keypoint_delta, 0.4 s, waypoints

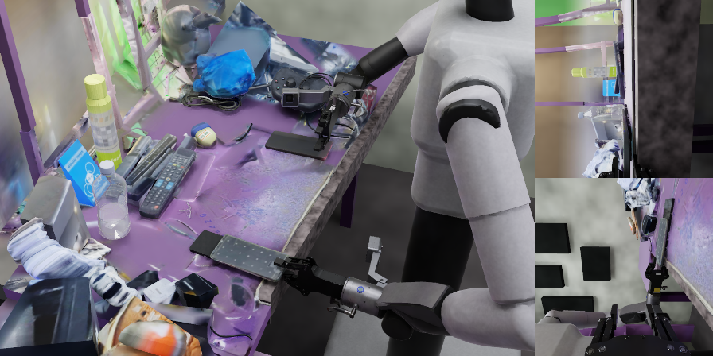R 118 797 1152, -34 1 -94, 0 100 1, 39. L 28 917 860, -90 0 43, 0 100 0, 21. Camera 930, 0 62 78, 100 0 0

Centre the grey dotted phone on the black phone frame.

R500500500500496500500505501 L526494486507510509494504490
